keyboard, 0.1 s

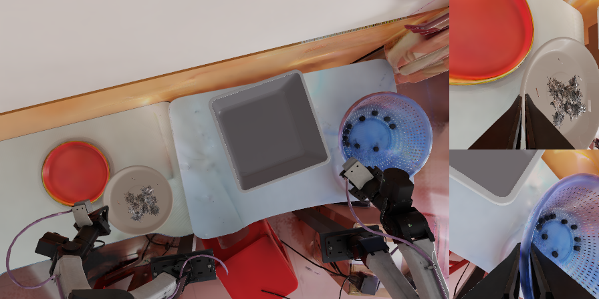R 443 913 -72, -17 85 50, 62 -30 72, 12. L -334 1049 -216, 21 81 55, 89 -39 22, 3. Camera 1109, 6 100 -2, 100 -6 0

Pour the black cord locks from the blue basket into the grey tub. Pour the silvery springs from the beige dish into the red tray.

R> r12 w1 x12 L> x3
